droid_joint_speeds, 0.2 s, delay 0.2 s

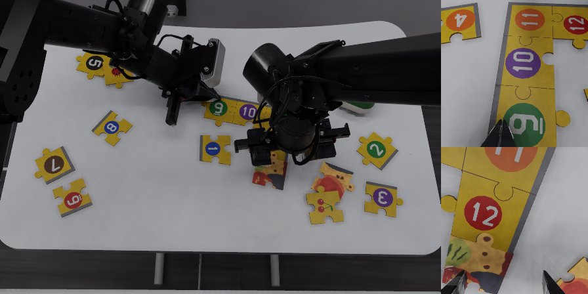R joints 37 117 67 -39 4 29, 283 -110 32, 2 -4 -100, 12 -99 4, 56. L joints -20 144 92 -19 47 72, 411 10 12, -8 -77 -63, -99 14 -5, 0. Camera -12 10 711, 42 -2 -91, 0 -100 2

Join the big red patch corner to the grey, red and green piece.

[-0.18, -0.15, -0.22, 0.08, 0.00, -2.13, 0.25, 0.00, 0.00, 0.00, 0.00, 0.00, 0.00, 1.00]
